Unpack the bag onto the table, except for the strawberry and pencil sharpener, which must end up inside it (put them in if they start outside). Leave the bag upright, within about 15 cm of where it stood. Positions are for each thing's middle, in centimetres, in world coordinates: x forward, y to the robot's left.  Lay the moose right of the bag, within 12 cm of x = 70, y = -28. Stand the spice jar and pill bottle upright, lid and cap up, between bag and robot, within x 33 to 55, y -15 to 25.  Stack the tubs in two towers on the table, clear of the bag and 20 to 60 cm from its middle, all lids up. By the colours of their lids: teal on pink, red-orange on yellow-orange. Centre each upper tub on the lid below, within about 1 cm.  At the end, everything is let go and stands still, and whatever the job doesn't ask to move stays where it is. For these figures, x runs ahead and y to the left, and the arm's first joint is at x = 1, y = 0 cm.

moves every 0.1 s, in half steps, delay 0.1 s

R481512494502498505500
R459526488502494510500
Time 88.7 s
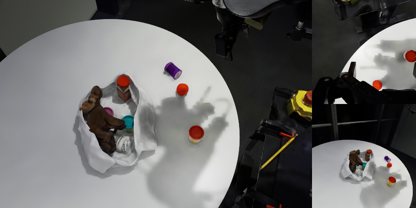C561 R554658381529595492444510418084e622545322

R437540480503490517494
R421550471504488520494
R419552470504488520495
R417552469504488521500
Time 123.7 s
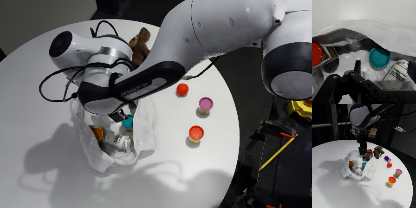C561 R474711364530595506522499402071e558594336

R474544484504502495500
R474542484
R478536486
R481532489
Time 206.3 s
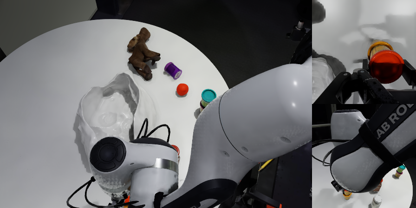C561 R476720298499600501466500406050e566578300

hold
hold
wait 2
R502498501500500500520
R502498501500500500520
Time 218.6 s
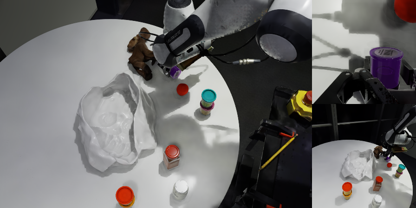C561 R514739422498600501425500433046e566593354

R478384462497486497490
R463374437498478495490
R442376415499474493490
R432384402499472493490
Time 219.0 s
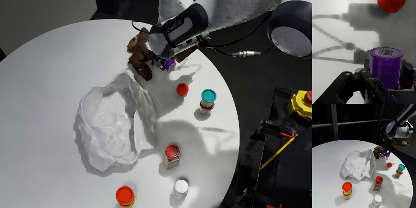C561 R507725419496600501430498429046e568586350

R439406407500476491490
R451426419500480491490
R460440434501484492490
R478458457502490490490
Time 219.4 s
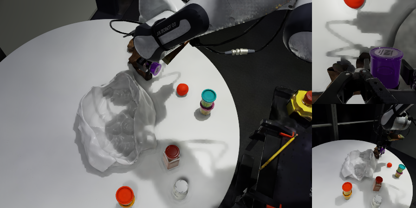C561 R493712405495600500441497419046e569579342

R472462459502490490490
R462462457501490492490
R450458449501488492490
R460462458501492492490
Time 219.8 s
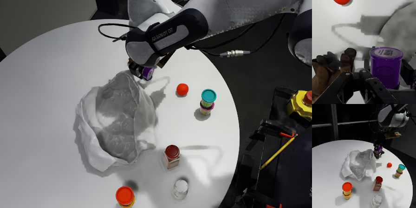C561 R487708398496600500448498415046e569578339

R454468455501492492490
R451474452501490492490
R442478448501488492490
R453484459503492493490
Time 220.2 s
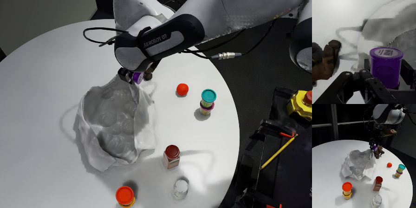C561 R479704390496600499454497411046e567578336

R450502460503492493490
R447520461504490491490
R439532455504488491490
R452528470506490492490
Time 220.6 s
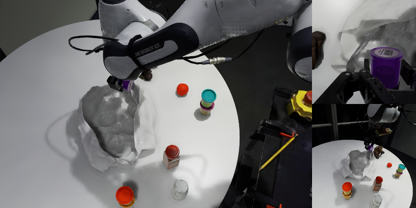C561 R471704382495600498460496409046e565580334

R462548478506490492490
R470566489506490492490e467560509
R476572494505488494490e469562515
R479578502504492495490
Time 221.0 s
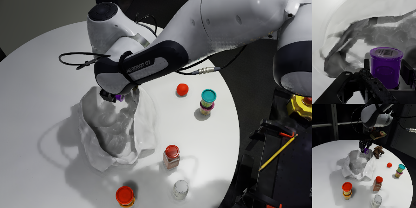C561 R466711376497600498466497406046e561586333

R484580510503496497490
R486580516
R488578517
R487556514
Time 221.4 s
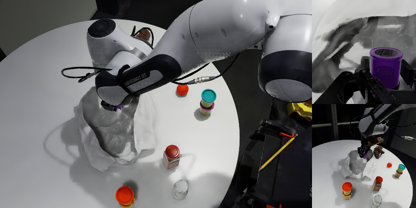C561 R465722375498600498468498405046e558594335

R488550512
R487542509
R487540509
R489534510
